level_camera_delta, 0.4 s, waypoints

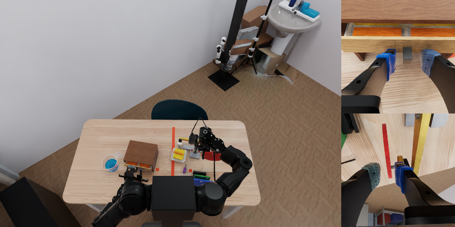R 184 1048 495, 22 97 10, 20 -14 97, 21. L -209 1191 422, 16 51 85, 98 0 -18, 33. Camera 1279, -1 82 57, 100 1 0

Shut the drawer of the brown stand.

R500500500499500499501 L503498516500499500499
